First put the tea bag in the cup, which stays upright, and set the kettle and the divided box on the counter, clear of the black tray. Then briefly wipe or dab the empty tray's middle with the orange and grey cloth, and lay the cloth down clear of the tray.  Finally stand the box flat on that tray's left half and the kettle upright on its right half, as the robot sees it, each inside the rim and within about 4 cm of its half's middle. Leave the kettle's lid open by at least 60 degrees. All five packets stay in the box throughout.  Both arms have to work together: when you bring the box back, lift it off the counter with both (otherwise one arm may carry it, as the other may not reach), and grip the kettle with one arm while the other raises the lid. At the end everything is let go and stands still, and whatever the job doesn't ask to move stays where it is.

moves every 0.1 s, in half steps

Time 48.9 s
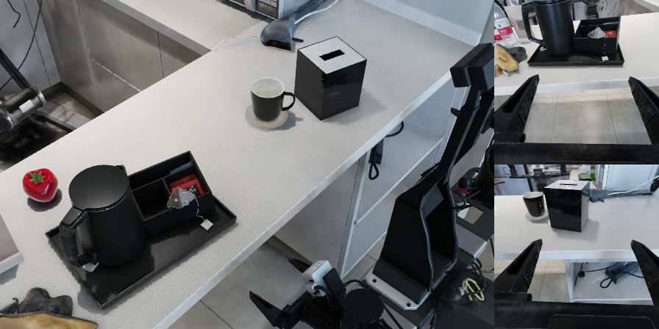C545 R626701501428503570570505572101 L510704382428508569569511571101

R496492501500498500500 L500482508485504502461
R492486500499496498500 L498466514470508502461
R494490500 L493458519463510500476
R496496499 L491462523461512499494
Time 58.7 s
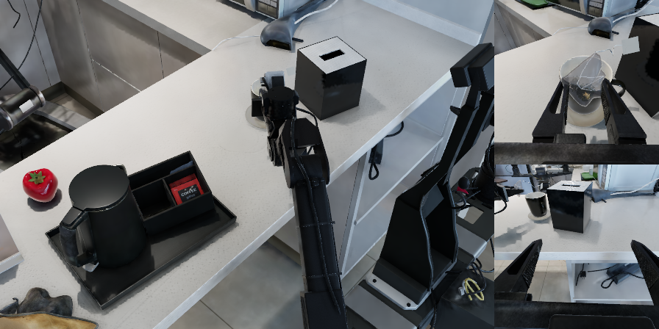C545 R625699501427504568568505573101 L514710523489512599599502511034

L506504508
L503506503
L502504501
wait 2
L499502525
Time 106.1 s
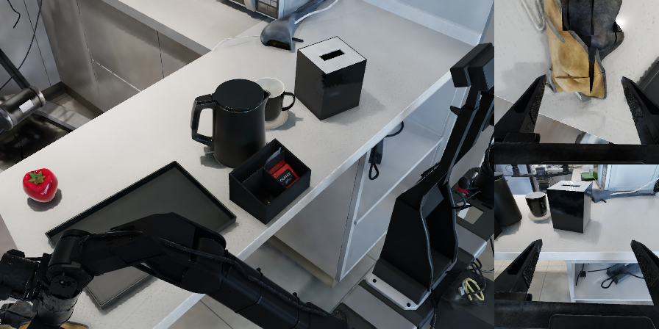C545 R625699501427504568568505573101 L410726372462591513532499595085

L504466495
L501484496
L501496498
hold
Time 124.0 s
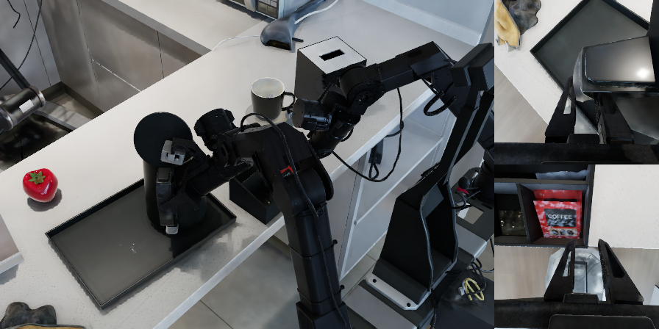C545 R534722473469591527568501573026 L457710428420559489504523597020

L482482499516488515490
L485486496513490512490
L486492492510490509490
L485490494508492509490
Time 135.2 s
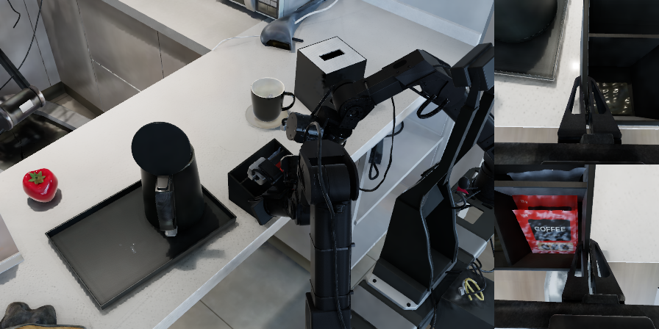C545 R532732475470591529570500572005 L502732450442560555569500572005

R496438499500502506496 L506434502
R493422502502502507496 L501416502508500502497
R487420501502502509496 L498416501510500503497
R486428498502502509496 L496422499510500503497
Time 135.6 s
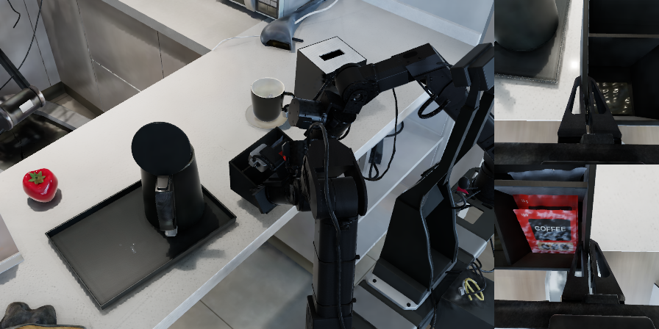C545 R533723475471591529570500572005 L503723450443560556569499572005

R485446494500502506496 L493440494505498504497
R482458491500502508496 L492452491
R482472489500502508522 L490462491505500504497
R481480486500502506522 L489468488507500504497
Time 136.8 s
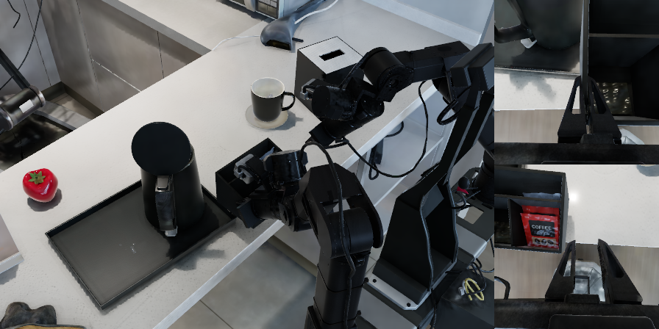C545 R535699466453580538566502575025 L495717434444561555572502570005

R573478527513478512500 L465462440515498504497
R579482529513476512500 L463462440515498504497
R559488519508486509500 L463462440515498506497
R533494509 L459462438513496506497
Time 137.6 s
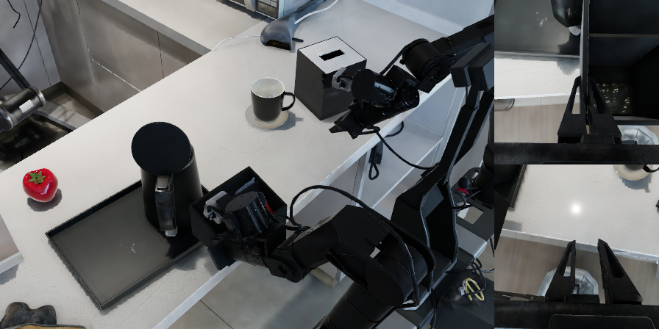C545 R546695470443574537557502582025 L483714410446561559574500567005

L451466438510496509497
L447466439508494509497
L444466440506496508497
L441466444504496507497
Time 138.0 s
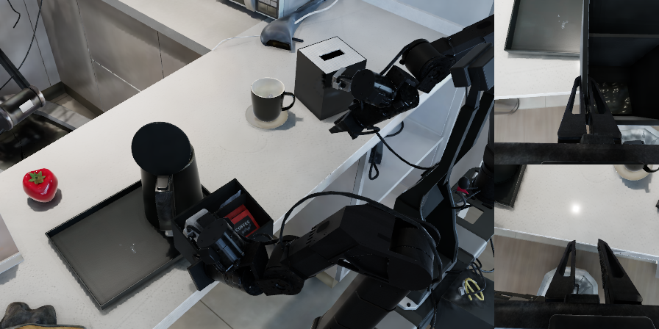C545 R546695470444574537557502582025 L476712399446558561575500566005

L437472445502496507497
L438476449503498505497
L435478452
L432478456501498504497
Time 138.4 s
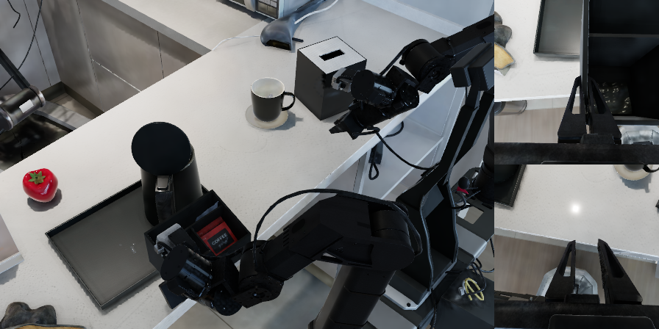C545 R546695470444574537557502582025 L463708388445558561575501566005

L430478461
L431478466
L429478473503502503497
L425478479
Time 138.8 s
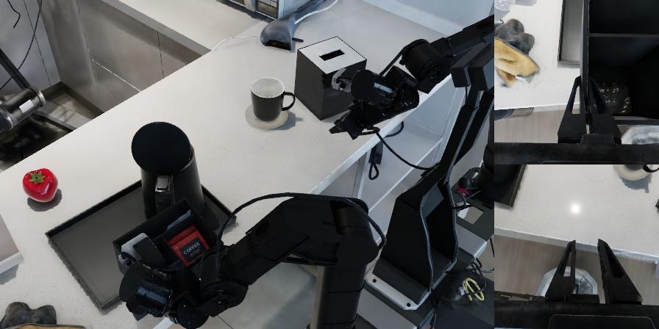C545 R546695470444574537557502582025 L450706382445557561575501566005

L422480488
L423482495501502502497
L426484506
L426484512
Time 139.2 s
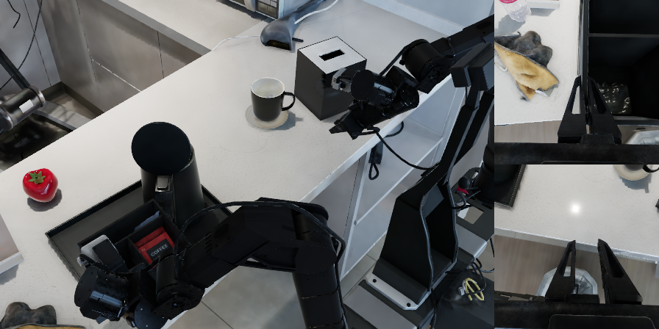C545 R546695470444574537557502582025 L438705380445558561575501566005

L429486523503504503497
L431488532
L434494542
L438496549
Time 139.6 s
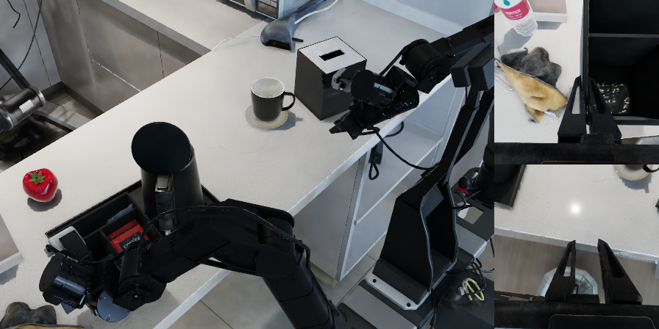C545 R546695470444574537557502582025 L423705386446558562576500565005

L447500556501504504497
L451502561503504505497
L461508564503504505497
L467510565503504505497
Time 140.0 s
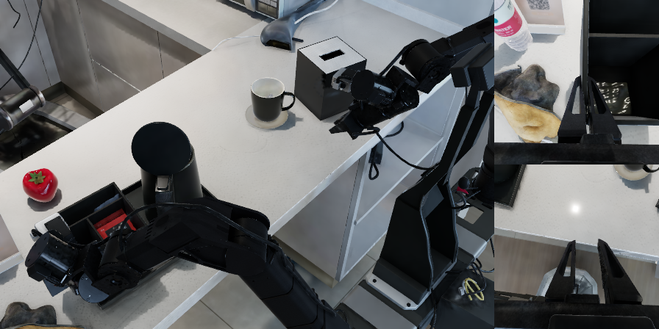C545 R546695470444574537557502582025 L415710396447558562576500564005

L479516567503502505497
L485518568503502505497
L498524566503504505497
L503530561505504505497
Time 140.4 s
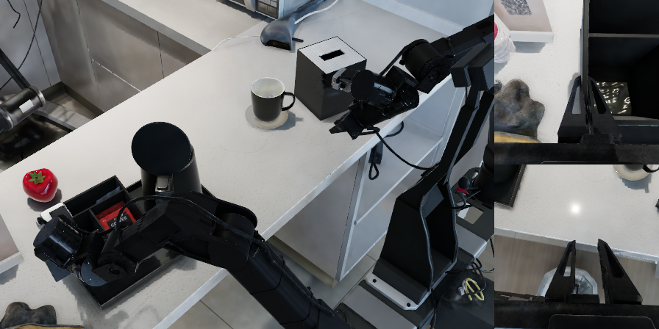C545 R546695470444574537557502582025 L413718408448558562577501564005

L506534554505502504497
L506530545
L502514530
L499508516503500505497
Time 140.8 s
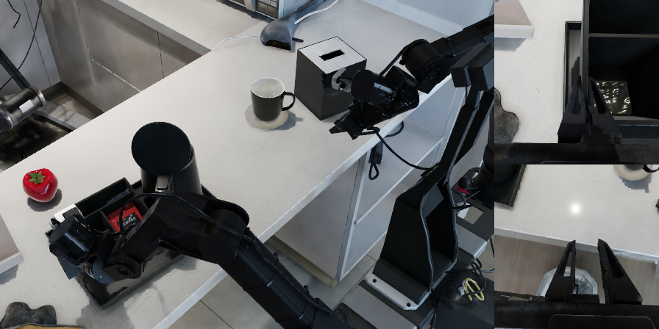C545 R546695470444574537557502582025 L414727415449559563577500563005

L494506507502500507497
L495506505504500507497
L496502505505500505497
L496496505503500503497
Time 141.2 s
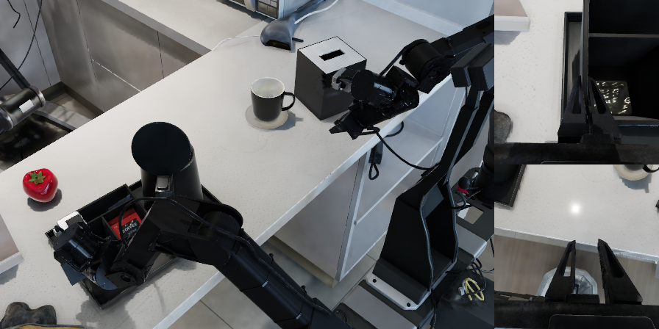C545 R546695470444574537557502582025 L414732415448558563577500564005

L495492505
L495496505502502501497
L496502505500502500497
L497504503500500500497
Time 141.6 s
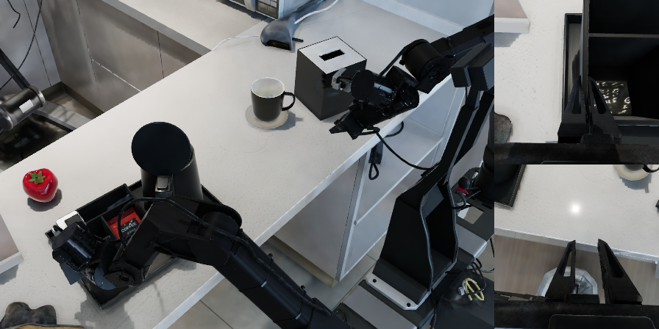C545 R546695470444574537557502582025 L414732415449558563577500563005

L499506504
L499506504
L499506502
L501504502
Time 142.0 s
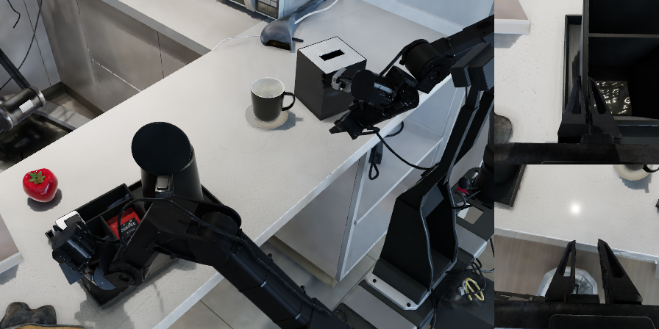C545 R546695470444574537557502582025 L413732415448558563577500563005

L501504502
L501504502
L501504502
L501504502
L501504502
L501504502
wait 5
L502502501499500498533
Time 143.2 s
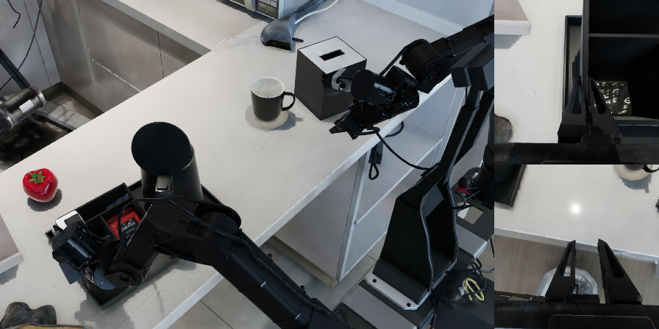C545 R546695470444574537557502582025 L413732416448558563577500563009

L502502501499500498533
L498498499500500500522
L497494495500500500505
L497494495
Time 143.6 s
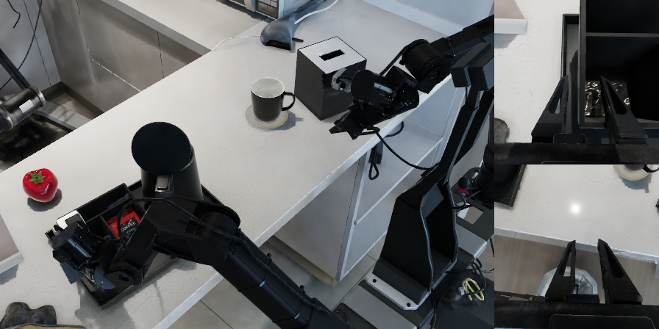C545 R546695470444574537557502582025 L413732416449558563578500563035

L497494495
L497494495
L512476479
L525458463
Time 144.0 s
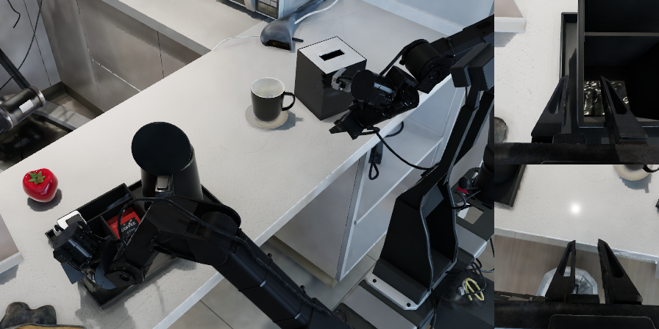C545 R546695470444574537557502582025 L414732416449558563578499563035

L531440457
L523422455
L517412463502498507500
L516410467502498507500
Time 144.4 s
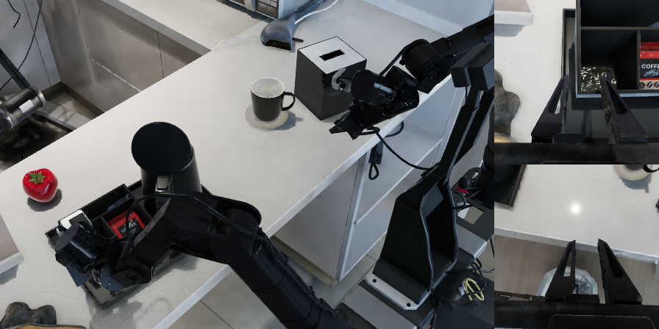C545 R546695470444574537557502582025 L420724409451560563577497563035

L508436479500500506500
L499460489500500508500
L495474495502498507500
L498482493
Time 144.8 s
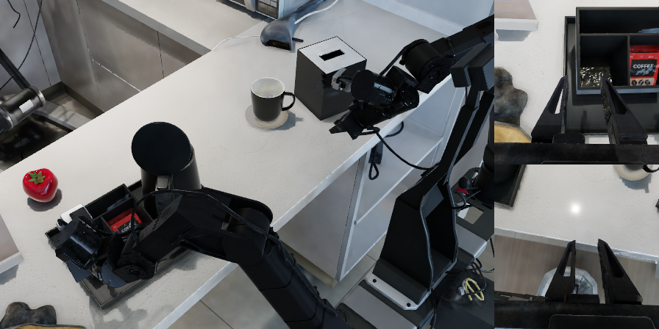C545 R546695470444574537557502582025 L422718407450559563578498563035

L498484493
L498486493
L497484495
L496484493
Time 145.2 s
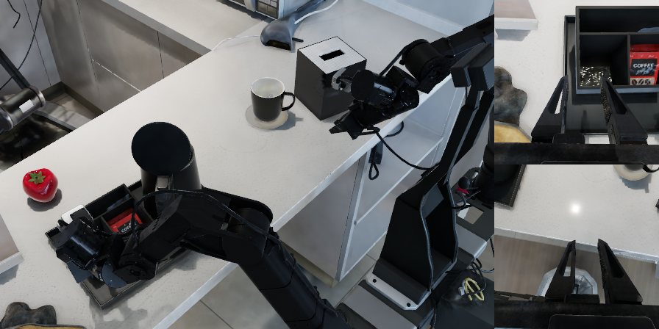C545 R546695470444574537557502582025 L422718407450559563578498563035

L497484495
L496486493
L498486493
L496484493
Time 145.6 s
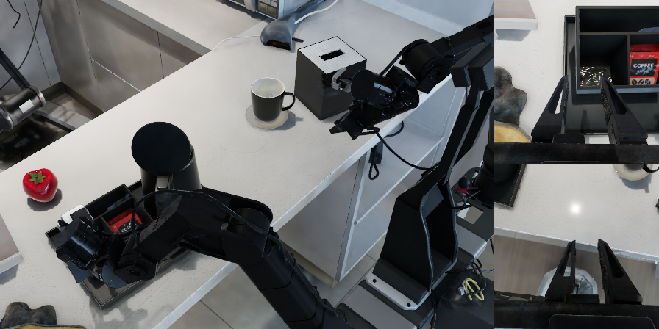C545 R546695470444574537557502582025 L422718407450559563578498563035

L496484493
L495484495
L498484493
L498484493
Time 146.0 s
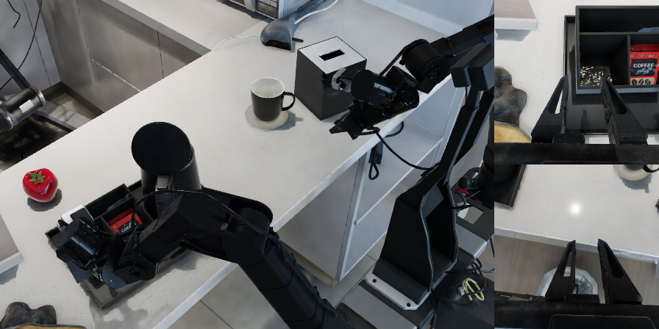C545 R546695470444574537557502582025 L422718407450559563578498563035

L495484495
L495484495
L498484493
L498484493
L495484495
L495484495
L498484493
done
